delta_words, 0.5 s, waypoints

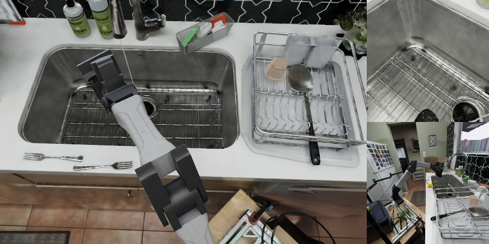R -225 687 436, -47 64 61, 79 1 61, 28. Camera 1001, 0 89 45, 100 0 0

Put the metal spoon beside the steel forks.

R left 43 up 3 near 100 tipnear 2 ccw 31 tipright 3 close 6
